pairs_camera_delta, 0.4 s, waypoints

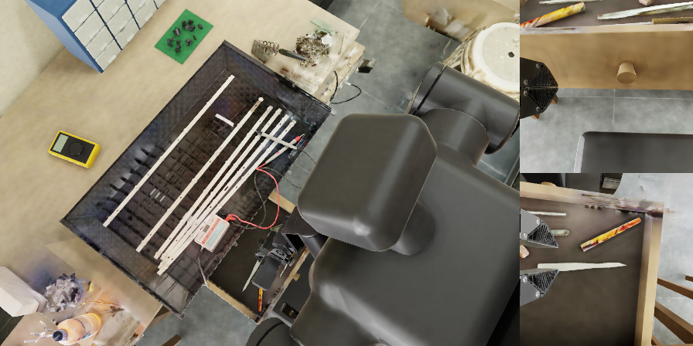R 20 260 1148, -21 43 88, -85 -52 5, 25. L 77 417 1199, -48 -11 87, 68 59 45, 0. Camera 1173, 0 -24 -97

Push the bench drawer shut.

R: position x=+32 y=-18 z=-12 rotation rx=-4.2 ry=-3.2 rz=+1.7 grip=+1 | L: position x=-6 y=-4 z=+0
